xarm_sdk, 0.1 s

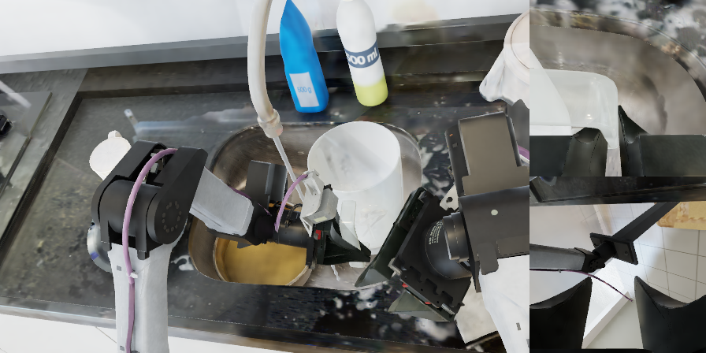R 158 -75 235, 22 63 -75, -27 -70 -66, 44. L 344 16 -40, 0 -97 -26, -100 -2 10, 8. Camera -124 -194 847, 53 36 -77, 21 -93 -29
right.set_servo_cartesian([157.6, -74.8, 235.1, -138.5, 1.0, -20.1])
right.set_gripper_position(434)
left.set_servo_cartesian([344.5, 16.3, -40.0, 159.8, -74.0, -69.1])
left.set_gripper_position(82)

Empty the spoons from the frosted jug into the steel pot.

right.set_servo_cartesian([157.7, -74.8, 235.0, -138.5, 1.0, -20.1])
right.set_gripper_position(438)
left.set_servo_cartesian([354.1, 21.7, -9.4, 175.8, -76.5, -84.9])
left.set_gripper_position(0)
